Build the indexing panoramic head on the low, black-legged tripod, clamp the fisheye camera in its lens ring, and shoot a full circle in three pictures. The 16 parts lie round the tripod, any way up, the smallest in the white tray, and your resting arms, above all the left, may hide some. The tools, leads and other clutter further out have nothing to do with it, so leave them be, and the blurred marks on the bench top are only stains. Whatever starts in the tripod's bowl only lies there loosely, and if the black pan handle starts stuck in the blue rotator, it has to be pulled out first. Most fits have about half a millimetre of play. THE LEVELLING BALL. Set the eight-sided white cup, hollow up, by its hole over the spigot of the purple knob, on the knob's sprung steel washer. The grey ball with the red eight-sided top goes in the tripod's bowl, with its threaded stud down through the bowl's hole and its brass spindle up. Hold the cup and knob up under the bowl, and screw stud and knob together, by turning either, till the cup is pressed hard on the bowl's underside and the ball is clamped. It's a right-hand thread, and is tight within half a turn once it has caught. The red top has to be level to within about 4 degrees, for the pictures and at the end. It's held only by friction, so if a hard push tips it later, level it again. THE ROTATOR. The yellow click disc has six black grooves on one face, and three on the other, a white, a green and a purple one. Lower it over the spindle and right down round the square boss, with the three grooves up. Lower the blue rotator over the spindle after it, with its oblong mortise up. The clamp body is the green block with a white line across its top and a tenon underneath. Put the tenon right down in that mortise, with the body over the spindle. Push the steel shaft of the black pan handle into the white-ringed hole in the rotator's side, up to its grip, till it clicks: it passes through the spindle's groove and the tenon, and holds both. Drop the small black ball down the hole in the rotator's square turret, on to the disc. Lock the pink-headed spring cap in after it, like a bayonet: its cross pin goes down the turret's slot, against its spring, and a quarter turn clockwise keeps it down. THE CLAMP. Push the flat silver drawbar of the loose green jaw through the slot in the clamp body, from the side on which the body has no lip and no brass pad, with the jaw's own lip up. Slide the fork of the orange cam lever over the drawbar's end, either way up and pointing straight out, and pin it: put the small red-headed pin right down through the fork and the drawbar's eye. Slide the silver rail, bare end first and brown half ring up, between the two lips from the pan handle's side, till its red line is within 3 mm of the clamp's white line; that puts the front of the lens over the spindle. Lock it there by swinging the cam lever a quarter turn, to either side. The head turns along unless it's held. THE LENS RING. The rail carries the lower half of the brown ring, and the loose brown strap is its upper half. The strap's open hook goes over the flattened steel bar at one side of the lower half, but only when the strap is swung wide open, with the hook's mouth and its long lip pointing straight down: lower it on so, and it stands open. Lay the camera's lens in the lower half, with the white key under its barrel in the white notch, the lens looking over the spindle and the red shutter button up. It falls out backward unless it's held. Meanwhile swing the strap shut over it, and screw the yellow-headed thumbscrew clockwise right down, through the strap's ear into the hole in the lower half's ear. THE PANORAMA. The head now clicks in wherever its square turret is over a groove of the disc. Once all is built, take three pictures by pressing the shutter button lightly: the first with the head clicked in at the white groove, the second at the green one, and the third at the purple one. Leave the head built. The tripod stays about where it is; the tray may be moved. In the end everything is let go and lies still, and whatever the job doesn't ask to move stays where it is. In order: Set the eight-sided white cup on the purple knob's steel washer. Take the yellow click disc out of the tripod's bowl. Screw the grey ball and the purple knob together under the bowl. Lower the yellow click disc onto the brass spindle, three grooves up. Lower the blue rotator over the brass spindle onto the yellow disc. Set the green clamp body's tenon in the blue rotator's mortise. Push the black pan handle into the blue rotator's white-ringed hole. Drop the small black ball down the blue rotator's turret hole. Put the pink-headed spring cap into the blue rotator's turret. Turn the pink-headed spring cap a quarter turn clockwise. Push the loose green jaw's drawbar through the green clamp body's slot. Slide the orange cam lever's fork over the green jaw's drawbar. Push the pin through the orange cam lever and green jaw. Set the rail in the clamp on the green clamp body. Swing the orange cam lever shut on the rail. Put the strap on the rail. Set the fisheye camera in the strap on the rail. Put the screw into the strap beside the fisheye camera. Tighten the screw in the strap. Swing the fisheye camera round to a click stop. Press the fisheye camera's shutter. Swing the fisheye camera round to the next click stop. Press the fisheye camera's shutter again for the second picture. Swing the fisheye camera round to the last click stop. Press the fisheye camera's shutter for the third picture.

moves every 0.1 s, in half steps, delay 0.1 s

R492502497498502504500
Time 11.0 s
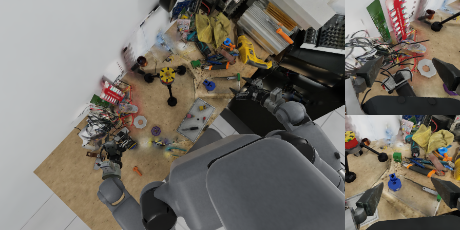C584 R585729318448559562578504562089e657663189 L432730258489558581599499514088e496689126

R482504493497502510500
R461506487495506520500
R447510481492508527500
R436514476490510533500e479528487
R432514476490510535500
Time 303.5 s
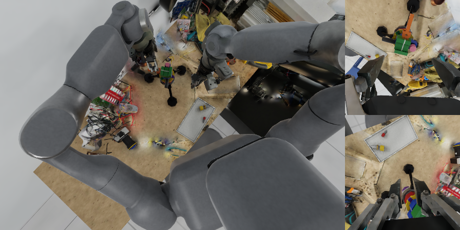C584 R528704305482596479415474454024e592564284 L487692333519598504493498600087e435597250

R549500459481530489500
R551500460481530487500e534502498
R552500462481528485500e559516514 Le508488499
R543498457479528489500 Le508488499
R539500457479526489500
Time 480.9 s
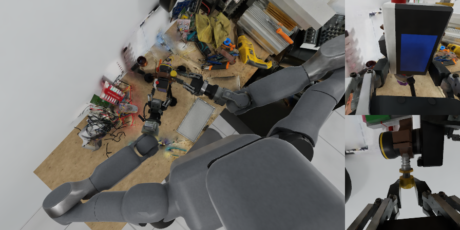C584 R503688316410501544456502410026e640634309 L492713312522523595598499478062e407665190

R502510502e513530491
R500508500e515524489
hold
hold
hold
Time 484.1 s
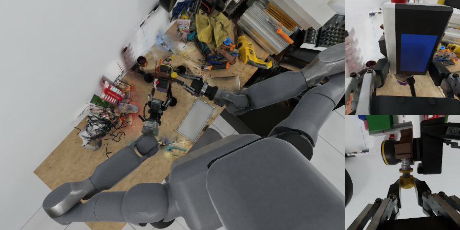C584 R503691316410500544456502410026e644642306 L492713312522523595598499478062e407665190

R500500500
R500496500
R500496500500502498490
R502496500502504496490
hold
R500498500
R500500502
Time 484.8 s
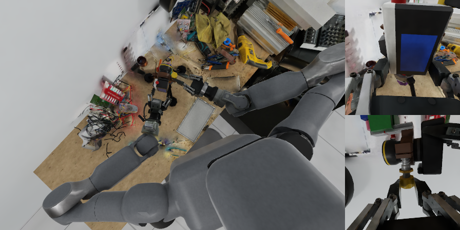C584 R504691316411501546454503411026e644642306 L492713312522523595598499478062e407665190

R500502502
R500504500
R500506500
R500506500
R500508500
R500510500
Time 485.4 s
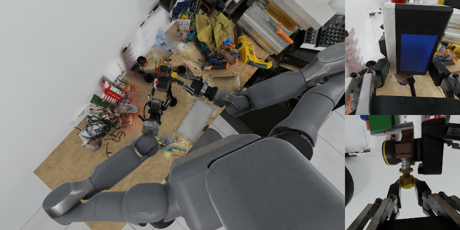C584 R503691316411500546454503411026e644642306 L492713312522523595598499478062e407665190

R500512500
R500514500
R502516502
R500500500500500500490
R500500500
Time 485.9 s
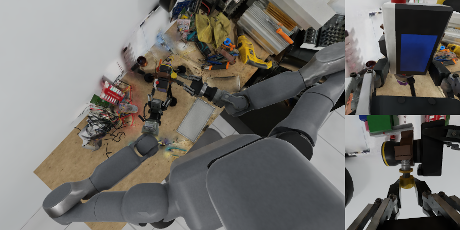C584 R503692316411500545455503411026e643643307 L492713312522523595598499478062e407665190

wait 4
R502502502500500496490
R502504502
R502504502
R502506500
R502508500
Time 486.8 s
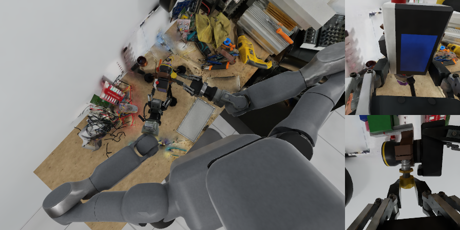C584 R503692316411501545455504411026e643643306 L492713312522523595598499478062e407665190

R502510500
R502512500
R502512500
R502512500
R502516500
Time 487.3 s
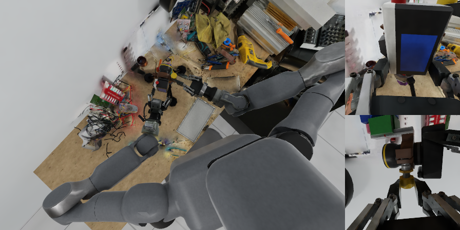C584 R503693316411500545455504411026e643643307 L492713312522523595598499478062e407665190

R502518500
R502520500
R500500500
R500500500
hold
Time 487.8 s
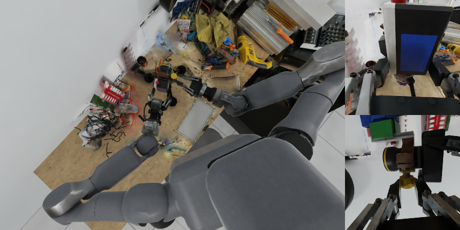C584 R503695316411501545455504411026e642644307 L492713312522523595597499478062e407665190

hold
hold
R500500500500500502514
R500500500500500502511
R500500500500500500510
hold
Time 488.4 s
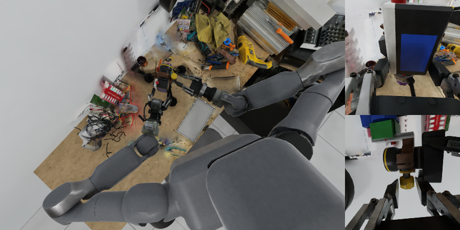C584 R503696317411501545455504411036e642644307 L492713312522523595597499478062e407665190

hold
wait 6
R508500495
R515500491
R523498488500496494500
R529496488499494490500
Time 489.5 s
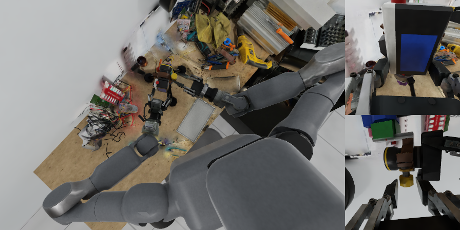C584 R505696314410503544456505410036e646642303 L492713312522523595597499478062e407665190

R524488498499490482514
R514486503498484476514
R507470510500482474511
R505468516500482472500
R501462516502482474500
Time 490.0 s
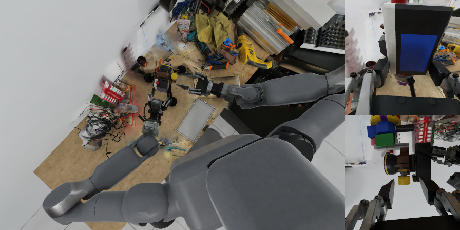C584 R509696313408526529472509404050e659634291 L492713312522523595597499478062e407665190

R499462518502482474500
R499466516502480472500
R499466520502480472500
R499466520502480472500
R497468518502480472500
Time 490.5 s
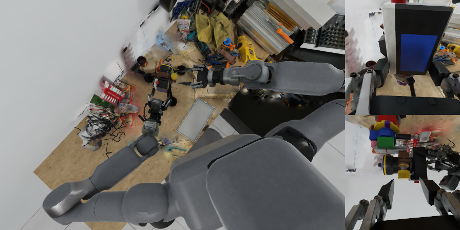C584 R510691314415551511494510401050e660629287 L492713312522523595597499478062e407665190

R497470518502480472500
R497474518502480472500
R497474518502480472500
R497476516502480470500
R497478516500480470500e426406533
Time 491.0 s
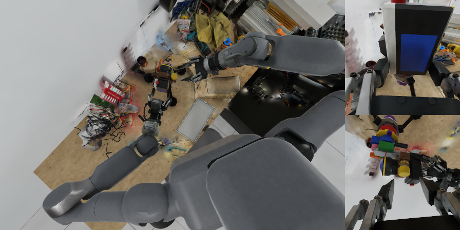C584 R511687315429570497513508401050e651617295 L492713312522523595597499478062e407665190

R495478516500480470500e418400528
R495492518502484474500
R491500515503488482500
R492508507501494490500
R492512505e468466500
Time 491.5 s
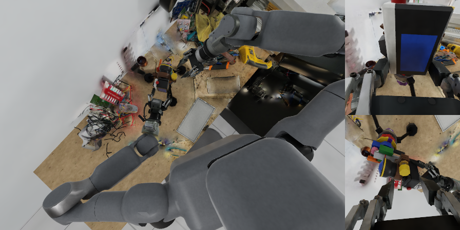C584 R510685317447584487529503404050e635599301 L492713312522523595597499478062e407665190

R494510502e476466496
R500506506
R500500506
hold
hold
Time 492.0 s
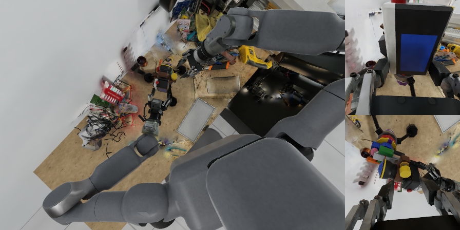C584 R509686317448584487529503404050e631595301 L492713312522523595597499478062e407665190

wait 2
R496506500
R492514501
R488524495
R487528493e472488508
R487526491e472484506
R496518496
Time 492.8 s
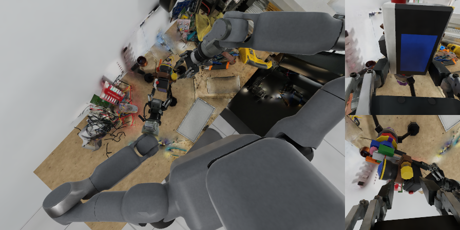C584 R506690317447584487528503404050e629595302 L492713312522523595597499478062e407665190

R496512496
R496514496
R494516494
R494514494
R494512494
